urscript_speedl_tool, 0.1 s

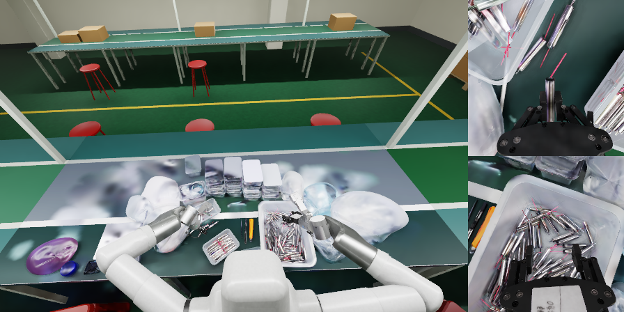R 258 971 494, -25 75 61, 93 0 37, 50. L -218 1092 468, 8 98 15, 88 0 -47, 10. Camera 1161, -2 72 69, 100 3 0

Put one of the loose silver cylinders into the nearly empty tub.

speedl(in_tool([0.000, 0.000, 0.000, 0.00, 0.00, 0.00]), a=5) # right
rq_move(74) # right
speedl(in_tool([0.003, 0.007, 0.013, 0.00, 0.00, 0.00]), a=5) # left
rq_move(255) # left
